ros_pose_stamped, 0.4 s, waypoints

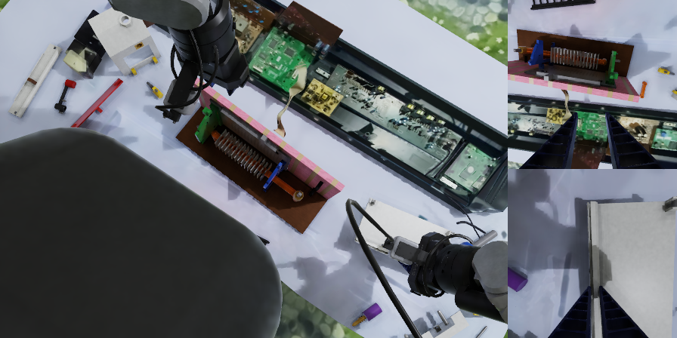R 297 -347 60, -8 33 -94, 98 18 -2, 12. L 348 130 262, -11 -12 -99, -7 99 -12, 36. Camera 145 -71 989, 15 10 -98, 54 -84 0
right_pose: {position: {x: 0.2970, y: -0.3466, z: 0.0597}, orientation: {x: -0.631, y: -0.756, z: -0.104, w: 0.140}}
right_gripper: {position: 0.0120}
left_pose: {position: {x: 0.3483, y: 0.1299, z: 0.2621}, orientation: {x: 0.034, y: -0.996, z: 0.060, w: 0.056}}
left_gripper: {position: 0.0362}

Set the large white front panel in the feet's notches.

right_pose: {position: {x: 0.2339, y: -0.3040, z: 0.1397}, orientation: {x: -0.735, y: -0.589, z: -0.133, w: 0.307}}
right_gripper: {position: 0.0000}
left_pose: {position: {x: 0.3165, y: 0.0499, z: 0.3321}, orientation: {x: 0.158, y: -0.959, z: 0.170, w: 0.164}}
left_gripper: {position: 0.0366}
